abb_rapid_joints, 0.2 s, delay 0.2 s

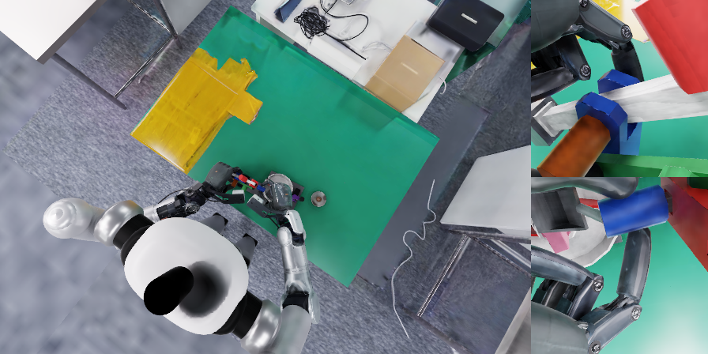R joints -25 -16 49 -83 20 11 2, 351 -12 141, -14 70 -70, 96 28 9, 17, tips 69 131 57, 54 125 141, 33 96 74, 11 104 76, -12 113 68. L joints 9 -2 -27 -99 -63 2 22, 330 90 113, 38 -45 -81, -92 -7 -39, 32, tips 48 -126 90, 3 -137 149, -10 -96 73, -31 -98 75, -50 -97 68. Camera 291 -68 1117, 11 7 -99, 59 -80 1
T_ROB_R: MoveAbsJ [-24.7,-16.2,49.2,-82.6,20.0,10.6,2.0], vmax, fine, tool0;
T_ROB_R: g_MoveTo 17.2;
T_ROB_R: Set_thumb [69.1,131.3,56.7];
T_ROB_R: Set_index [53.7,125.1,140.6];
T_ROB_R: Set_middle [32.8,95.6,73.8];
T_ROB_R: Set_ring [10.8,104.2,76.1];
T_ROB_R: Set_little [-11.5,113.4,67.5];
T_ROB_L: MoveAbsJ [8.6,-2.1,-27.4,-98.7,-63.1,2.1,22.5], vmax, fine, tool0;
T_ROB_L: g_MoveTo 31.8;
T_ROB_L: Set_thumb [47.8,-126.0,90.1];
T_ROB_L: Set_index [3.3,-137.2,149.4];
T_ROB_L: Set_middle [-10.2,-96.0,73.3];
T_ROB_L: Set_ring [-30.9,-97.5,74.8];
T_ROB_L: Set_little [-50.0,-97.1,68.3];

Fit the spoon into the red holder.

T_ROB_R: MoveAbsJ [-24.8,-15.5,49.6,-82.7,19.8,10.8,1.3], vmax, fine, tool0;
T_ROB_R: g_MoveTo 7.6;
T_ROB_R: Set_thumb [69.5,131.2,57.0];
T_ROB_R: Set_index [53.8,125.2,140.7];
T_ROB_L: MoveAbsJ [8.4,-2.7,-28.1,-98.7,-62.5,1.4,22.4], vmax, fine, tool0;
T_ROB_L: g_MoveTo 17.0;
T_ROB_L: Set_thumb [48.0,-125.9,90.5];
T_ROB_L: Set_index [3.4,-137.0,149.3];
T_ROB_L: Set_middle [-10.2,-96.0,73.4];
